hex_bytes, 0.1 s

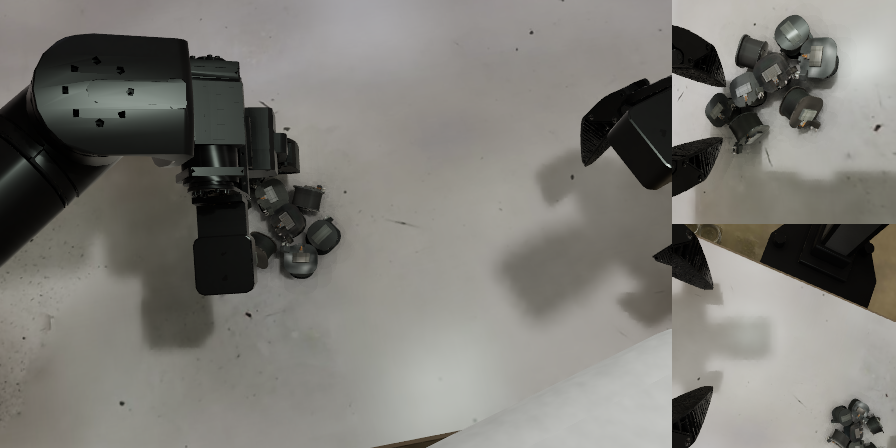R 242 680 235, -22 97 -13, -51 0 86, 92. L -91 803 327, 1 97 24, -100 2 -5, 51. Camera 827, 0 95 31, 100 0 0

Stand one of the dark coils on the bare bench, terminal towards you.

800800800800800800000801805800800800800BB5
